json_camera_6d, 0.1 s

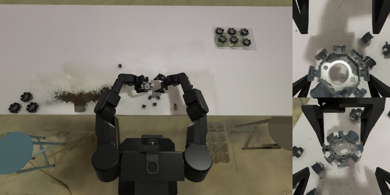R 72 -97 1182, -86 19 48, -2 -94 34, 99. L -6 -89 1200, 66 23 71, 3 94 -34, 84. Camera 1194, 1 -33 -94
{"right": {"position": [0.072, -0.097, 1.182], "rotation": [-0.514, -0.277, -0.811, -0.022, -0.942, 0.336], "gripper": 0.099}, "left": {"position": [-0.006, -0.089, 1.200], "rotation": [0.746, -0.249, -0.617, 0.033, 0.940, -0.339], "gripper": 0.084}}

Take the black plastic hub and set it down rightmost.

{"right": {"position": [0.062, -0.096, 1.187], "rotation": [-0.515, -0.285, -0.808, -0.017, -0.939, 0.342], "gripper": 0.100}, "left": {"position": [-0.006, -0.089, 1.201], "rotation": [0.746, -0.247, -0.619, 0.035, 0.942, -0.334], "gripper": 0.044}}
